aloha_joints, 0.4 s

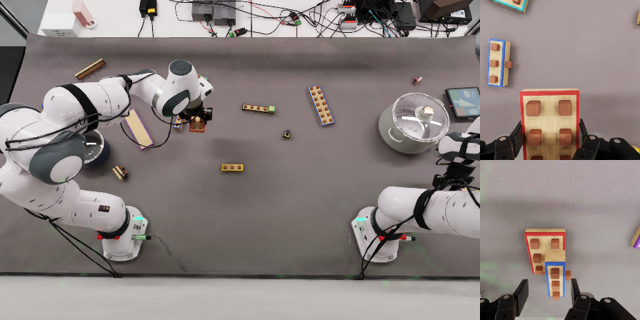R joints -15 -13 -37 -160 -38 123 -22, 112 -788 96, -50 -1 -87, 3 -100 0, 54. L joints -6 4 -31 -134 3 137 -37, 403 218 157, -1 -1 -100, -5 -100 1, 64. Camera -154 26 1214, 34 1 -94, 1 -100 -1
[-0.108, 0.064, -0.541, -2.334, 0.051, 2.383, -0.640, 0.72, -0.266, -0.229, -0.643, -2.801, -0.660, 2.152, -0.388, 0.61]

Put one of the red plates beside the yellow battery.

[-0.128, 0.114, -0.562, -2.302, 0.090, 2.388, -0.708, 0.26, -0.268, -0.223, -0.646, -2.805, -0.665, 2.164, -0.386, 0.60]
